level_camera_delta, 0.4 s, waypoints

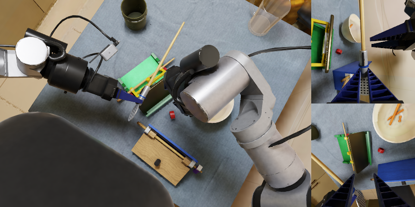R 42 720 146, -18 97 18, 52 25 -82, 42. L -46 729 134, 89 38 -23, 30 -90 -32, 16. Camera 904, 0 99 17, 100 0 0

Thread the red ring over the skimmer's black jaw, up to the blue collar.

R503550488489513497501 L500500500500500500484
